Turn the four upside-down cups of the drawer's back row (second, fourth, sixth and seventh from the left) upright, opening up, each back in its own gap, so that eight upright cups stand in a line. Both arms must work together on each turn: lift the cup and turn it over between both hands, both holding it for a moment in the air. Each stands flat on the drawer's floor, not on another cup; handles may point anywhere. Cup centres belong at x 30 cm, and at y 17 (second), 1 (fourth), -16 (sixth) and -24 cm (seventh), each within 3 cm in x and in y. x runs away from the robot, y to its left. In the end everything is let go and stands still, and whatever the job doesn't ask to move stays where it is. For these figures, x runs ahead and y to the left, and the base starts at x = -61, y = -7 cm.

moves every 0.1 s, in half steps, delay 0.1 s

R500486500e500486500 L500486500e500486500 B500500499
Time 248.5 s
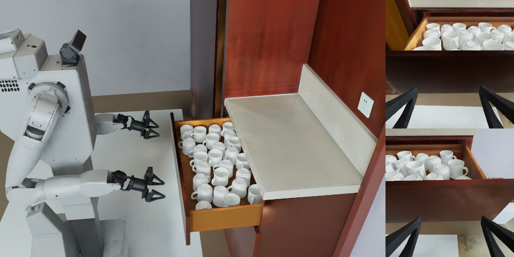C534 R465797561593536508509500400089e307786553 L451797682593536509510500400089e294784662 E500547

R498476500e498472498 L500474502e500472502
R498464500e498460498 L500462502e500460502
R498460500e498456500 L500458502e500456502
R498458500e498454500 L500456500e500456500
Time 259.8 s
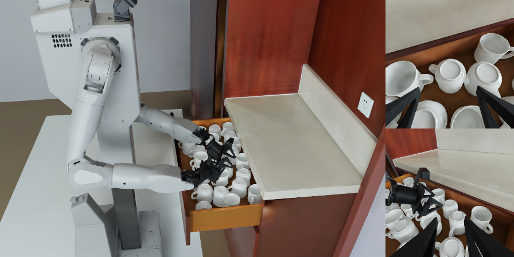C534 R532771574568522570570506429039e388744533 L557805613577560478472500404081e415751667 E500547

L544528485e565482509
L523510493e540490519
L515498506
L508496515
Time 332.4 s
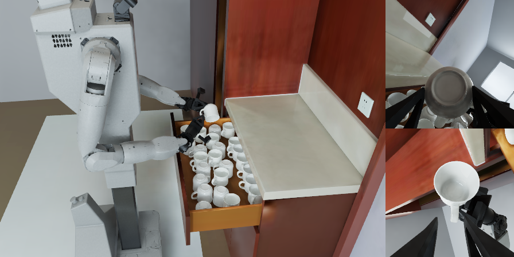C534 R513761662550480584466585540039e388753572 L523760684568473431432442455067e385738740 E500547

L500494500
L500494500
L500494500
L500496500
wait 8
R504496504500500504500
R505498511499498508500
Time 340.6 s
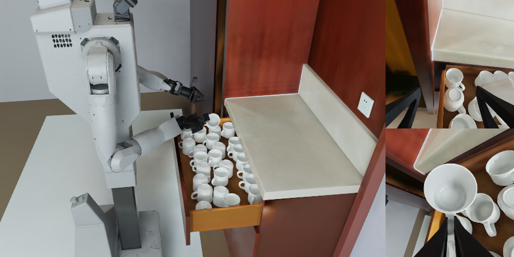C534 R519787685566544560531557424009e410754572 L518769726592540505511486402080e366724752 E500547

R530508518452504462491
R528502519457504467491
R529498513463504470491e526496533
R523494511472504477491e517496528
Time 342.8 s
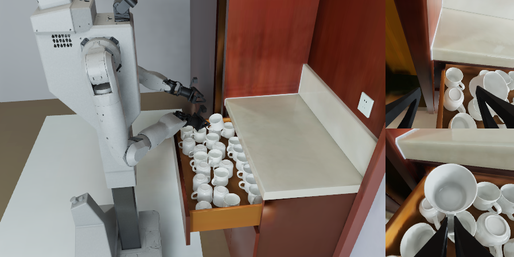C534 R525792691577548543546506411009e424753578 L518769726591540505511486402080e366725752 E500547

R550518486471480505491
R548516485475482505491
R540516488479484506491
R531518491479486508491
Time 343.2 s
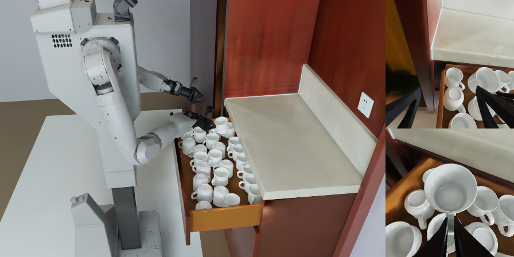C534 R534796688569558543558492419009e436751576 L518769726591540505511486402080e366725752 E500547

R525516495483488510491
R523512497485490510491
R521512494486494513491
R517512496488496515491
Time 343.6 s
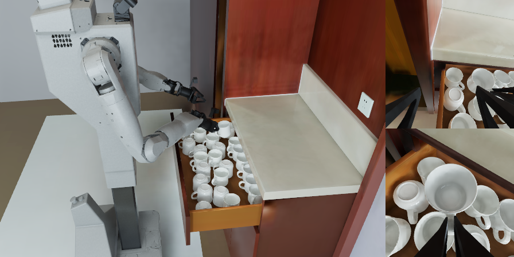C534 R538800687561568540564486425009e443748577 L518769726591540505511486402080e366725752 E500547

R520508504496502518491
R523504509500508518491
R526502515507512513491
R526502523509514507491
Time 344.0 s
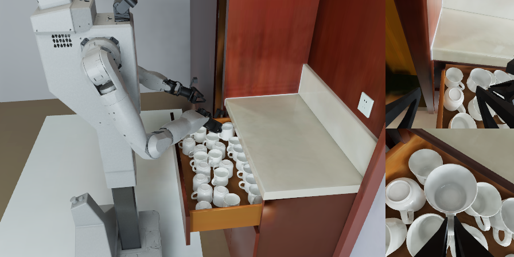C534 R542802688555575538563493422009e447747583 L518769726591540505511486402080e366725752 E500547

R526508519509516505491
R526512517510518503491
R531512514508520499491
R529514511506518499491
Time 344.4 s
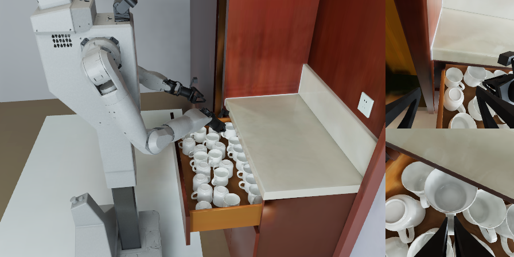C534 R549804691559572535552498415009e447746591 L518769726591540505511486402080e366725752 E500547

R520518514504518498491e508488535
R519518514504520496491e508486535
R515518512502520496491
R505520513502518496491
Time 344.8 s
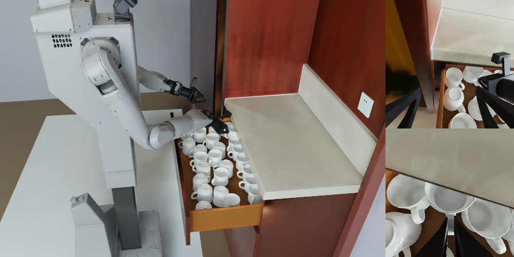C534 R553808693566569528540499408009e447744598 L518769726591540505511486402080e366725752 E500547

R494522513502516500491
R487522511500514504491
R485520504499512506491
R489514505502508504491e507492505
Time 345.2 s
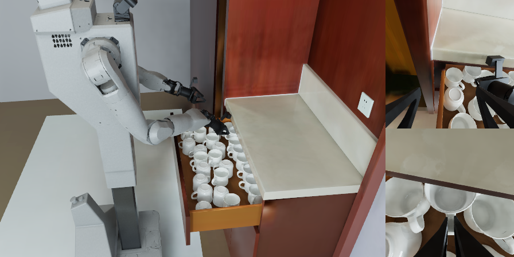C534 R552812695569569521529500404009e447743605 L518769726591540505511486402080e366725752 E500547

R490514503501506506491e512492497
R494512497499504508491
R501512490497506508491
R496512496499506508491
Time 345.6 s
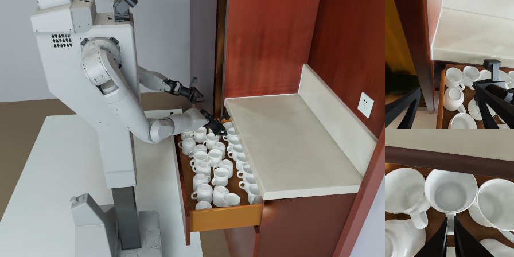C534 R551815694567572518526500403009e447742606 L518769726591540505511486402080e366725752 E500547

R493504505499502506491
R496500504e508494497
Re509496493
R505498494
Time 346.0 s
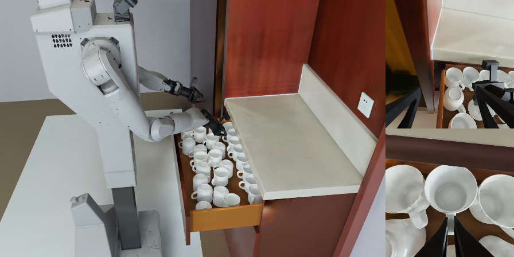C534 R550815697565574518526501403009e448742607 L518769726591540505511486402080e366725752 E500547

R505500493
R503500492
R498500496
hold
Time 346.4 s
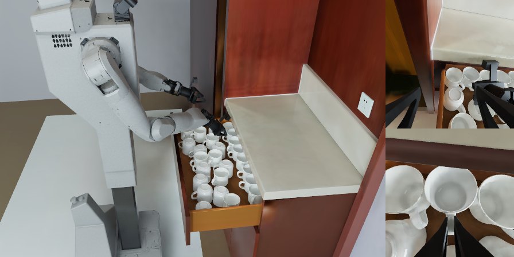C534 R550815696565574518525501403009e448742607 L518769726591540505511486402080e366725752 E500547

hold
hold
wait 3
R500498500500500500517
R500498500500500500517
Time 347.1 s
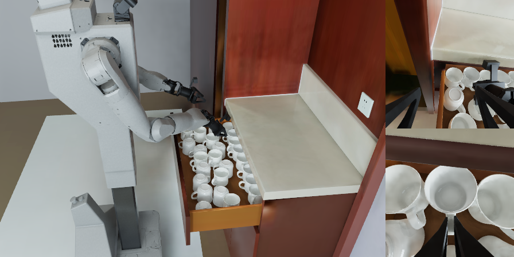C534 R551815695565574518525501403017e448742607 L518769726591540505511486402080e366725752 E500547

R500498500500500500514
hold
R498502498
hold
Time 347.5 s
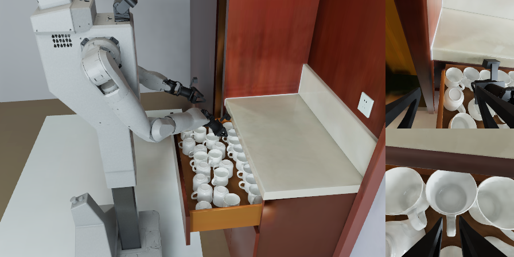C534 R551815695565573518525501403024e448742606 L518769726591540505511486402080e366725752 E500547

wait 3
R490486497
R481472494
R458456493
R437456487
R429454456502498498533
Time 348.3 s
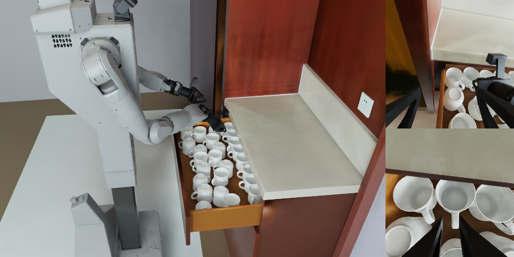C534 R545804696567572518525501403024e443745600 L518769726591540505511486402080e366725752 E500547

R429450434503496492533
R451448400504496486521
R469450382504494482505
R476444372504494478500e434516370
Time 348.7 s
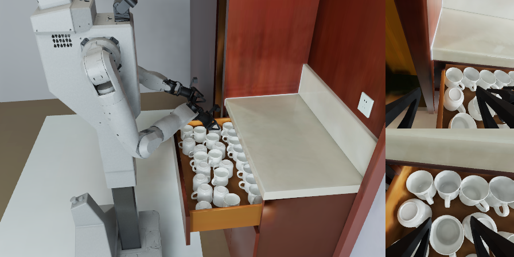C534 R535792683572566523528503404058e433751582 L518769726591540505511486402080e366725752 E500547

R477436367505492476500e427508367
R467436369506492479500e427498363
R462438375506492479500e440486358
R469442384506494481500e450478370
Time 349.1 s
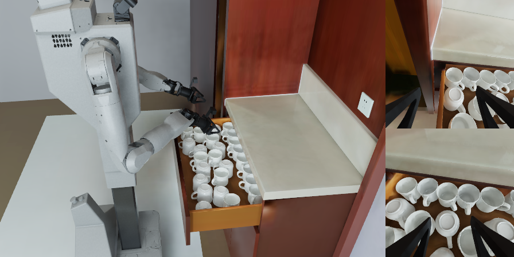C534 R532780661580553529533502406058e423752559 L518769726591540505511486402080e366725752 E500547

R476444391504494482500e459472381
R481460417502496486500
R484476444501496490500
R488488479
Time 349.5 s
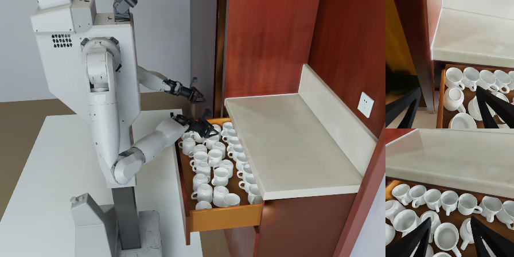C534 R530771642584543532536500407058e417748541 L518769726591540505511486402080e366725752 E500547

R493500493
hold
R498498502
R498498502
R498496502
R498496502
hold
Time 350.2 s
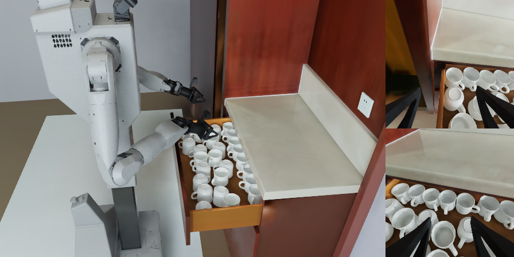C534 R529771642584543533536501407058e416747539 L518769726591540505511486402080e366725752 E500547

hold
hold
hold
hold
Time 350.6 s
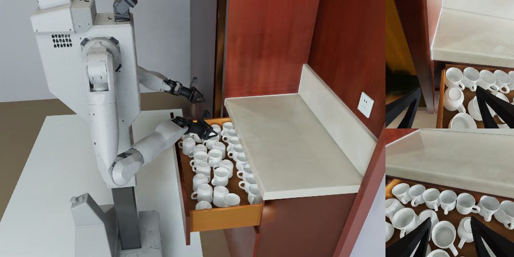C534 R529771642584543533536501407058e416747539 L518769726591540505511486402080e366725752 E500547

hold
hold
hold
hold
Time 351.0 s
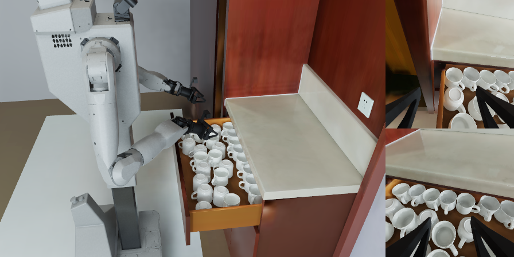C534 R529771642584543533536501407058e416747539 L518769726591540505511486402080e366725752 E500547

hold
hold
hold
hold
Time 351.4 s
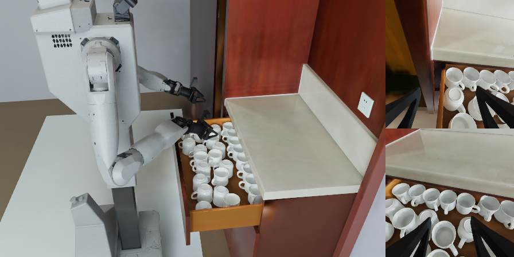C534 R529771642584543533536501407058e416747539 L518769726591540505511486402080e366725752 E500547

done
